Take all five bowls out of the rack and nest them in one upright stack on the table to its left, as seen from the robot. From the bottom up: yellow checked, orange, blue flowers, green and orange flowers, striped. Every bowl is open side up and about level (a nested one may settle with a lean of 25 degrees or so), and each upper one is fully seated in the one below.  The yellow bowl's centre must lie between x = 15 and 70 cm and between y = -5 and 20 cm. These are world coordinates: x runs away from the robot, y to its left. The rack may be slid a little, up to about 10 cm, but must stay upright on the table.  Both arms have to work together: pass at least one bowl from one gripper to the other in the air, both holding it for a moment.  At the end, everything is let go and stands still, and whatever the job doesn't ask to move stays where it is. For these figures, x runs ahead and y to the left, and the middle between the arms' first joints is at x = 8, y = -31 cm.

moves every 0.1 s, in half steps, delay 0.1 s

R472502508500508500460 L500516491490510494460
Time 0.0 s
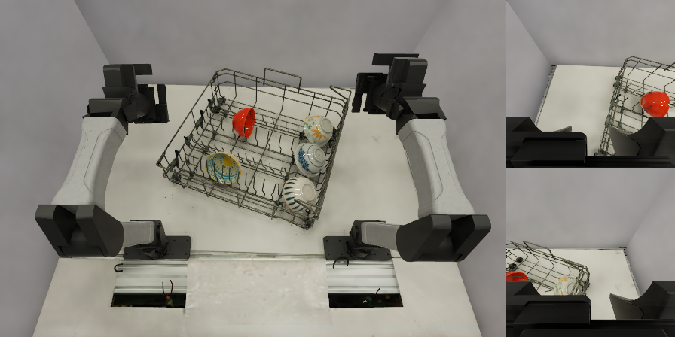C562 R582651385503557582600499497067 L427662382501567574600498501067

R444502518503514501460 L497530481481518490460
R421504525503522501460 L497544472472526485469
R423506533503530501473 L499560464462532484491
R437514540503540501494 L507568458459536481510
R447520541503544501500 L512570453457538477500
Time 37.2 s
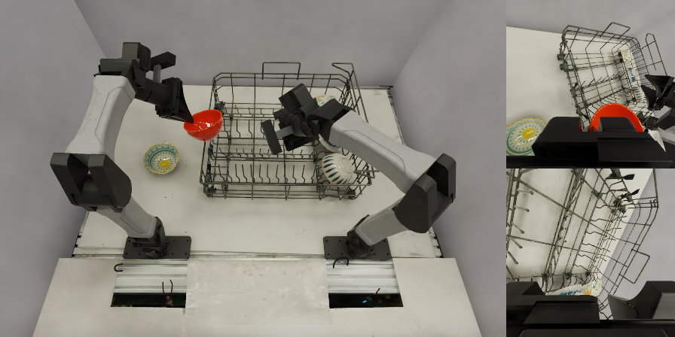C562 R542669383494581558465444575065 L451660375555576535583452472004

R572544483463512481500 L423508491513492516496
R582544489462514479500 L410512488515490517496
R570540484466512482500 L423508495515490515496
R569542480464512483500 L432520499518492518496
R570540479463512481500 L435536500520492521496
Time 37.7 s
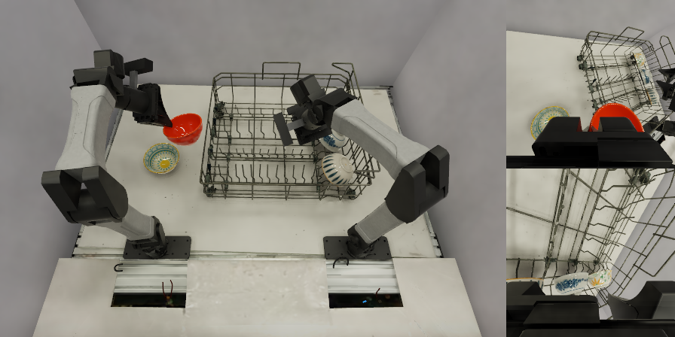C562 R553672387505586551465454582065 L439662372548577542588460474004

R576540485463516481500 L430548500521490523496
R569536480467514484500 L434534512520490521496
R561534475467514484500 L447528523524490519496
R553528472469512484500 L458526527523492518496
R551524473472512485500 L464528521522492516496
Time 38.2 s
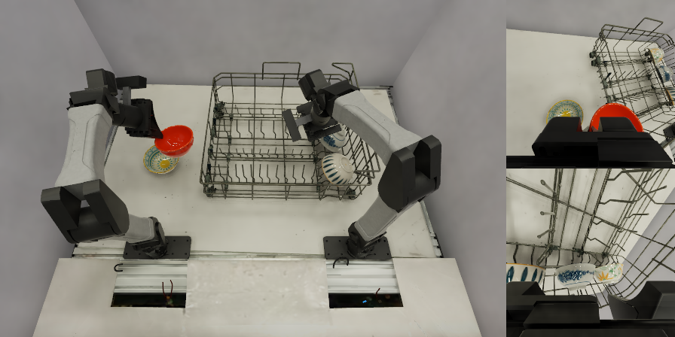C562 R563676391515589542467464587065 L431672369539578549592469476004

R551524471473512487500 L465522520519492515496
R544522468474512489500 L468514526519492515496
R538520469475510491500 L469510527518494513496
R533520469476510492500 L471506526515494512496
R533520467476510492500 L472508524514494510496
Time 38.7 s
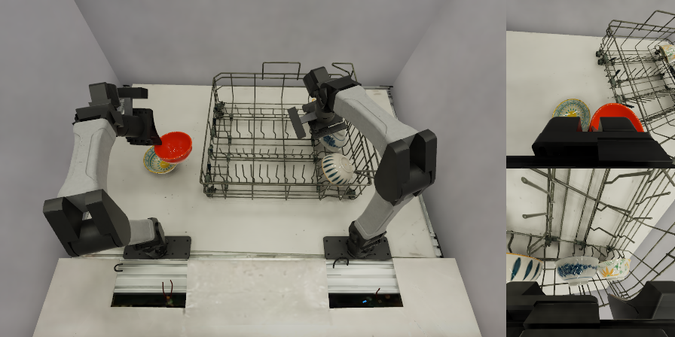C562 R568678393521590538469469590065 L429678368533578553594475477004

R531518468477510491500 L473506521514494510496
R531518468477510491500 L473506518514494509496
R527516466478510493500 L476500519512494510496
R523516466479508495500 L478496523511494508496
R519514463480508497500 L480492522510496506496
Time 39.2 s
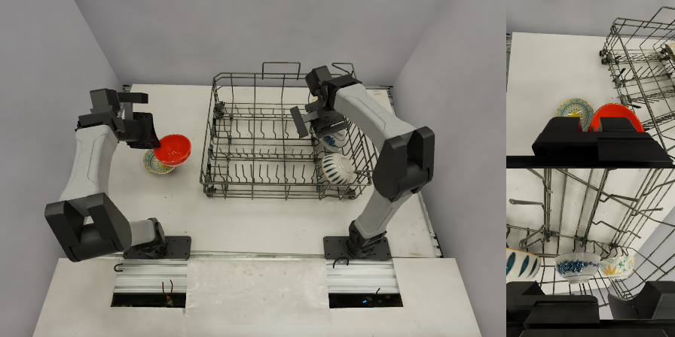C562 R571678394524590536469472591065 L427680368530577556595479478004

R517514464480508497500 L482492521510496506496
R515514463480508497500 L485492519509496504496
R515514463480508497500 L484494517507496505496
R514514466481508499500 L486494516506498503496
R513512468484506499500 L489494510
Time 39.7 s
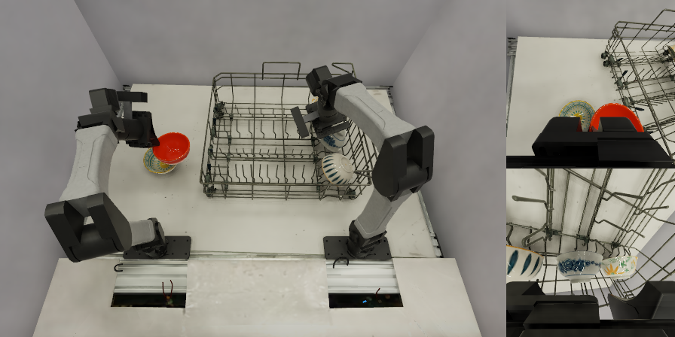C562 R572679392525591533470475592065 L425680370528576558596481479004

R508508476488504499500 L495496507
R501506481491502500500 L498498505
R497504490
R495502496
R494502501
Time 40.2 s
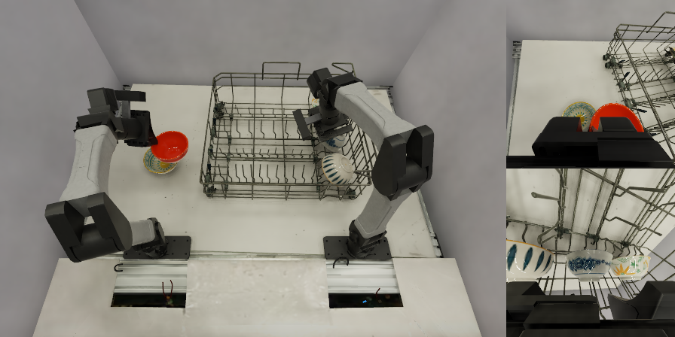C562 R574680389527593527472481594065 L425679370528576559596482479004

R495502503
R495500503
R497500504
L501496502
L501494502
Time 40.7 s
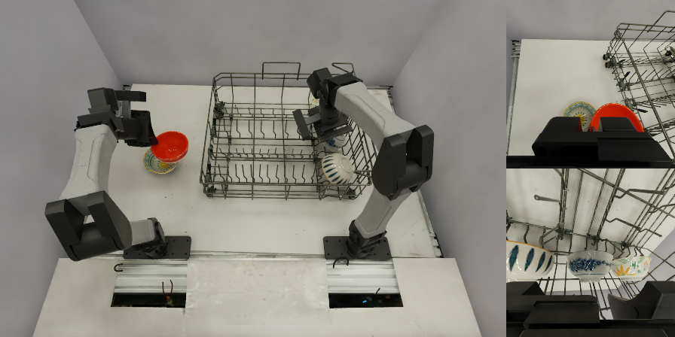C562 R573680389526593527472481594065 L425680371528576559596481479004

hold
hold
hold
L503502496
L503502496
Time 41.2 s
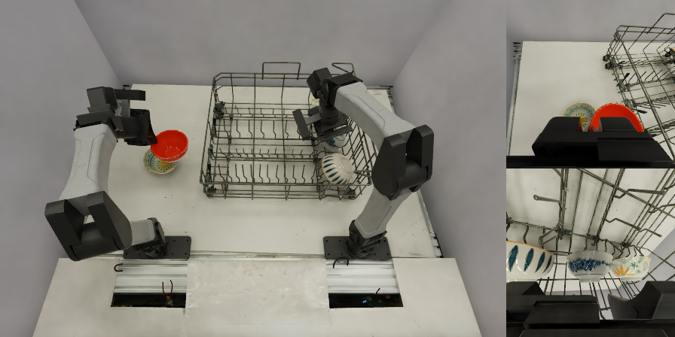C562 R573680389526593527472481594065 L424679371528576559596482479004

L503502496
L503502496
L503502496
R503510501501502497500 L479520504
R504522503502504495500 L455538512
R506530503500506491500 L436554520
R512538501500506491500 L433566523
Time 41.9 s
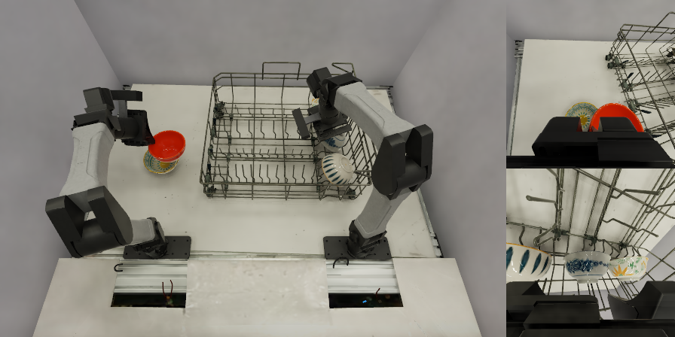C562 R573681391526592528473479594065 L418682372526577559596481481004

R515540499498506492500 L445572524504506500496
R517534498499504494500 L460562519506508499496
R517528502499504494500 L476568515507506501496
R517530502499502494500 L486572512507506501496
R519534501499502494500 L496568509506506499496
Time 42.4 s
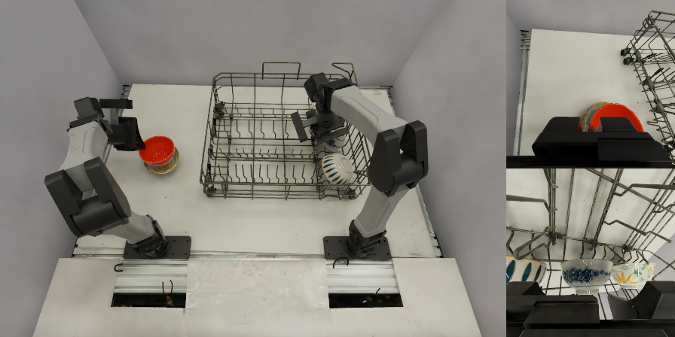C562 R573687392527592528473479594065 L410697375527577558596481481004

R522536500499502494500 L497560506504504500496
R520530499499502494500 L497536508506502499496
R516528501 L499518507507502501496
R512522501 L500508504506502499496
R509520500 L503508501
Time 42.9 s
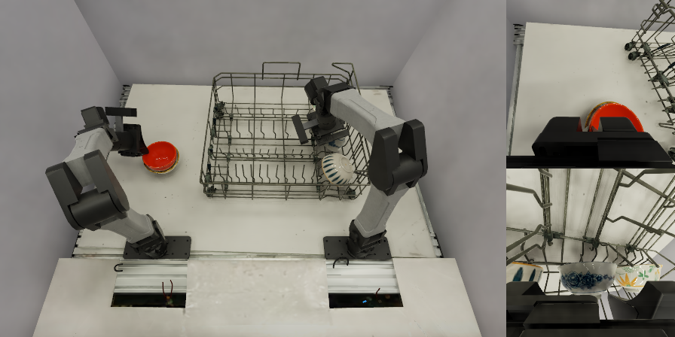C562 R575689392530591528474479594065 L409701376526576560596483480004

R508518498497500499460 L503508494501502497514
R507516496497500499460 L504508491501502497513
R505516497497500499460 L504508491499502498513
R502516495496500502460 L502510490
R497494495496500502460 L490482467
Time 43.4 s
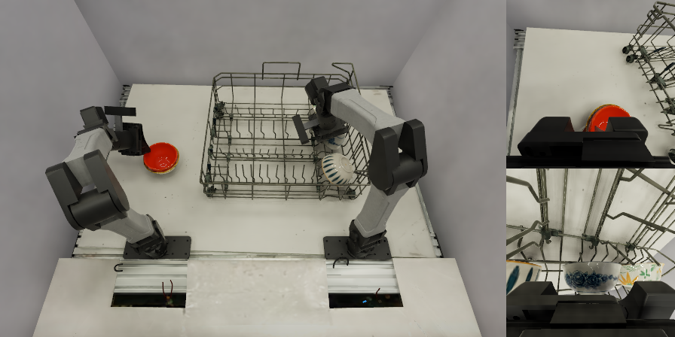C562 R576689392531591529473479594045 L410701377529574561596481478017

R492470493496500502460 L481452447
R481430485498500517490 L486408442495498498523
R470392477500500530490 L500374453495502496523
R462378475503500537490 L536396470492504484513
R459378465505502540490 L567438472483506471500
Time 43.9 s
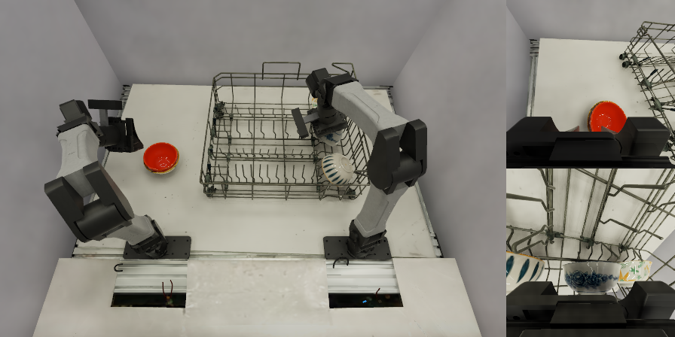C562 R570678393518594528475477594045 L406681374529571565596481478040

R463390459504502538490 L584482467473504462500
R455402458501502540490 L595494471471504457500
R447408460502502542490 L594490481474502455500
R449420463502502539490 L579486488477498460500
R441426465502502542490 L582480493479498459500
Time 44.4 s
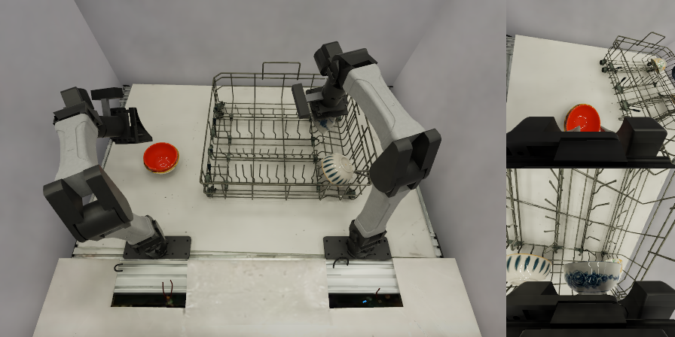C562 R562664392497595531481469593045 L421677372546568557589459478040

R437428465501502545490 L587478498478498457500
R443436469502502538490 L575482497480498461500
R435446471502502539490 L578480498479498459500
R426458471502500542490 L580476501481498458500
R433462472502500538490 L570478504483498464500
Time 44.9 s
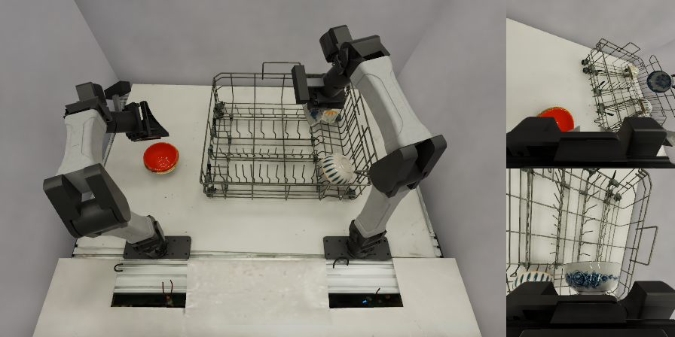C562 R552656389477592531490466594045 L435672372562560551576438482040

R427458477507500544490 L576476508485498463500
R421456483512500548490 L579478509483498459500
R428456483512500545490 L569486507483498464500
R423456482513500547490 L574486504481498463500
R416458485515500551490 L578482507481498460500
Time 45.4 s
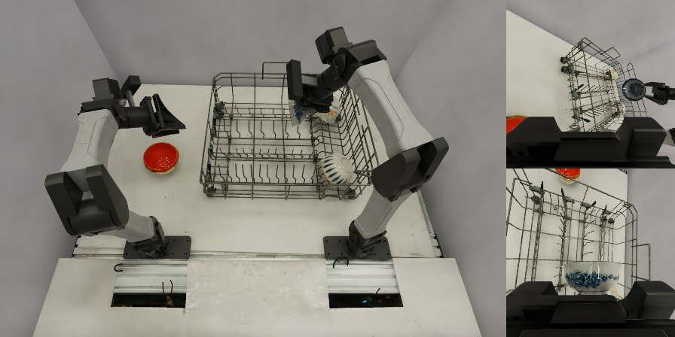C562 R539656387456584531499465594045 L451667374576547546558420486040

R426460487514500544490 L566484506484498465500
R419456488514500549490 L572478508485498463500
R415450492516500553490 L575470510486496460500
R424452492516500548490 L565472509489496465500
R420448490517500550490 L570468509489498465500
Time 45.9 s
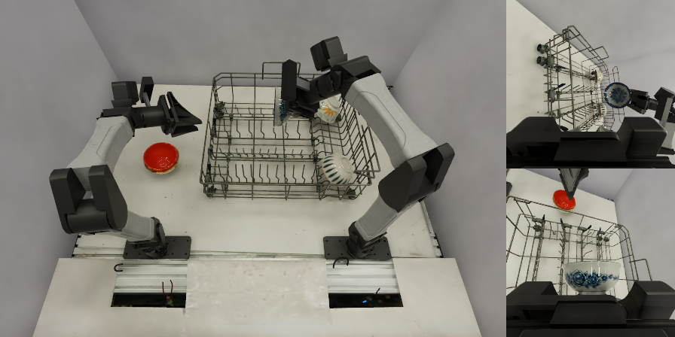C562 R526658385439572532509465593045 L466664375585533540538408495040

R422444493517500550490 L566462513491496466500
R426442491517500550490 L563466512491496466500
R443440494516498539490 L545474508494496476500
R450438495517498536490 L535478511495494478500
R456438494517498532490 L530482514494494480500
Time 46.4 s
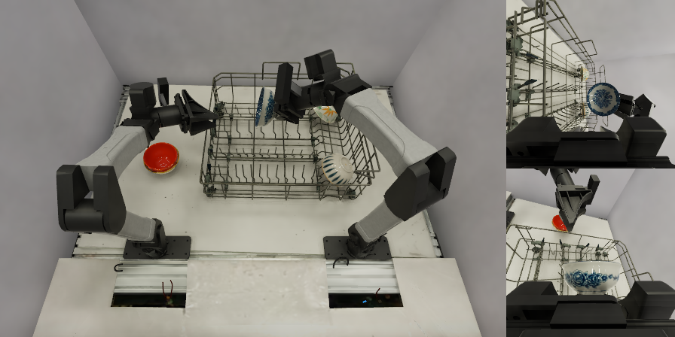C562 R517658385428560535516466593045 L476659376590520539523403497040

R459444490516498530490 L531492511493494481500
R461444486515496528490 L530498509490496485500
R467446488514498527490 L524504512492494489500
R471444488515498524490 L520506512493492490500
R473444487514498522490 L518510513491492491500
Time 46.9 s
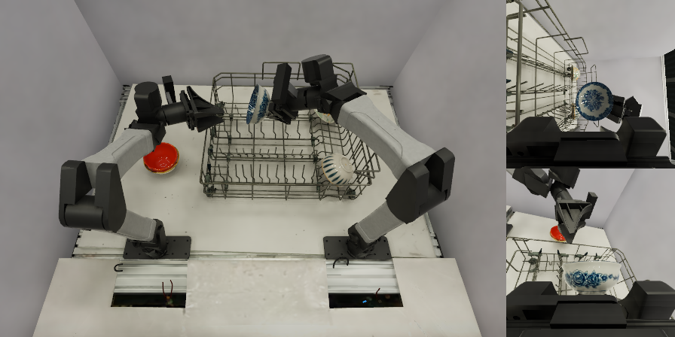C562 R511658386422551537521466592045 L481655377592511538512401498040

R472444485514496522490 L520512512491492491500
R476444485514496522490 L518512513489492492500
R481446485512496519490 L512514510491492496500
R487448484513496516490 L506516511492492497500
R490446485514496513490 L503518510493492499500
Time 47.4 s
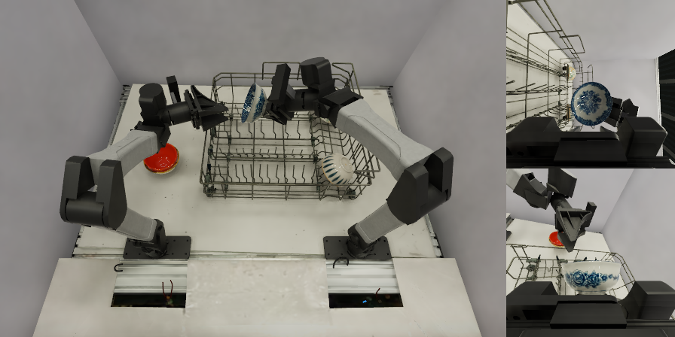C562 R509657386420547537523466591045 L483653377592507538508400500040

R492450484513496511490 L502522508494494501500
R492452484510496511490 L502524508492494502500
R493456486509496509490 L501524506492494502500
R495470491508498507490 L503522505492494502500
R498488496 L502514504496496500500
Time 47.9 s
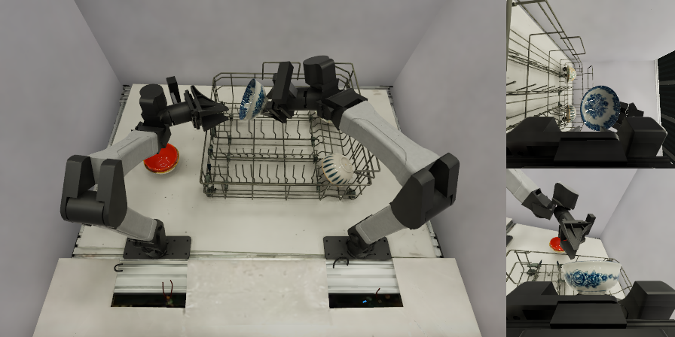C562 R508650384417540538523462590045 L484656378591509540508400502040

L501506502
R501510502
R501512502
R501510502
R501510502
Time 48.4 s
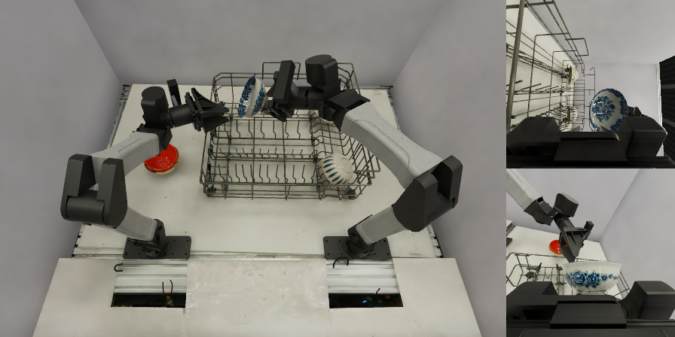C562 R508650384416539538523462589045 L484656378591509541508400503040

R501510502
R501508502
R501508502
R501506502
R501506502
R501506502
R501506502
R501506502
R501506502
R501506502
R501506502
R500504500
hold
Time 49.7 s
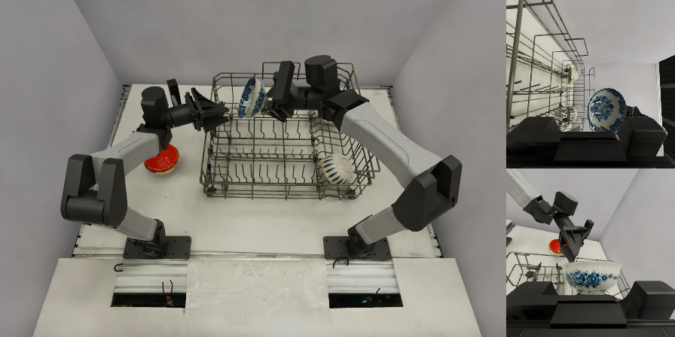C562 R508651384417540539523462590045 L484656378591509541508400503040

hold
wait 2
L524504515500510496500
L542508525500518491500
L554510535499522489500
L549498533502520487500
